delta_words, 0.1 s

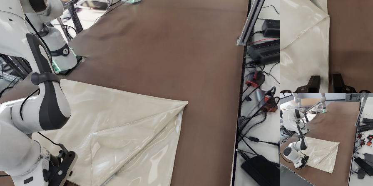R -342 624 157, 1 100 2, -31 2 -95, 21. Camera 642, -9 75 65, 99 11 0

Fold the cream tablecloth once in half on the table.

R left 4 down 3 near 1 tipaway 0 close 21
